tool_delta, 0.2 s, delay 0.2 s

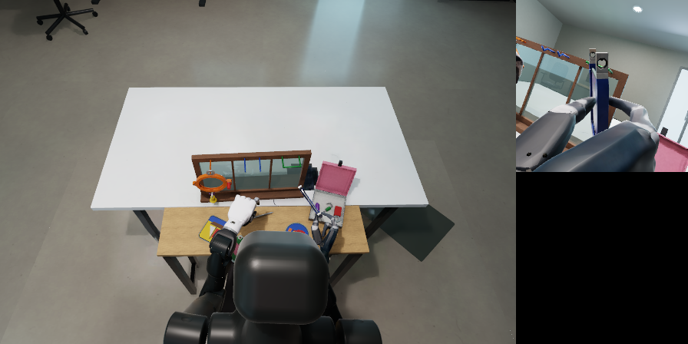R 231 980 480, -43 -36 83, 88 -36 30, 13, tips 1 93 166, 1 131 179, -12 97 120, -32 101 120, -51 103 118. L 8 1033 528, 34 83 44, 31 -54 79, 24, tips -13 110 155, -14 159 161, 5 116 106, 20 117 104, 41 119 104. Camera 1200, 1 83 56, 100 -1 0

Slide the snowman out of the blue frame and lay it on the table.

R500502493482486475487t500500500i500499500 L439536478484506535507t500500500i500500500m500500500
